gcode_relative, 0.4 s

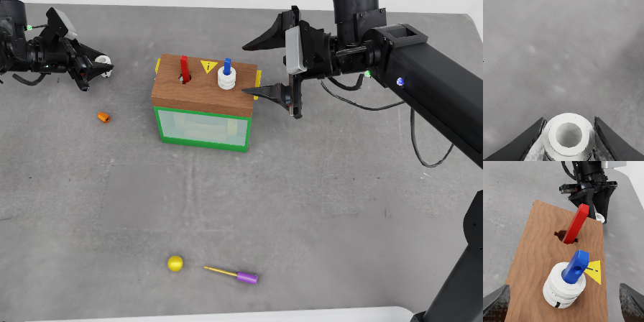R 424 -55 206, 19 88 -43, 94 -4 33, 67. L 572 229 54, 41 -72 -56, -86 -50 1, 29. Camera 1 4 704, 46 -7 -89, -4 -100 5

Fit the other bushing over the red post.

T1 G91 G1 X-11.4 Y-17.8 Z8.2 A-2.9 B-32.9 C12.0 S70.5
T2 G91 G1 X-26.3 Y-35.3 Z93.5 A0.0 B-0.3 C-4.9 S0.0
